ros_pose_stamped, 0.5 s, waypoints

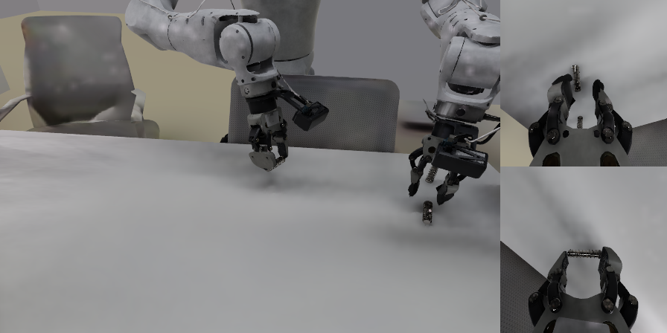R 419 14 56, 20 28 -94, 81 -59 0, 59. L 495 308 47, 30 -14 -94, -42 -91 1, 35. Camera 992 -5 417, -83 -5 -55, -8 100 2
right_pose: {position: {x: 0.4186, y: 0.0143, z: 0.0555}, orientation: {x: -0.877, y: -0.447, z: -0.155, w: 0.078}}
right_gripper: {position: 0.0591}
left_pose: {position: {x: 0.4951, y: 0.3080, z: 0.0466}, orientation: {x: 0.962, y: -0.214, z: 0.162, w: 0.039}}
left_gripper: {position: 0.0349}

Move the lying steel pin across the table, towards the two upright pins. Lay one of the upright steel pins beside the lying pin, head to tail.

right_pose: {position: {x: 0.3982, y: 0.1079, z: 0.0474}, orientation: {x: -0.846, y: -0.505, z: -0.148, w: 0.087}}
right_gripper: {position: 0.0490}
left_pose: {position: {x: 0.5025, y: 0.3203, z: 0.0451}, orientation: {x: 0.963, y: -0.210, z: 0.166, w: 0.038}}
left_gripper: {position: 0.0360}
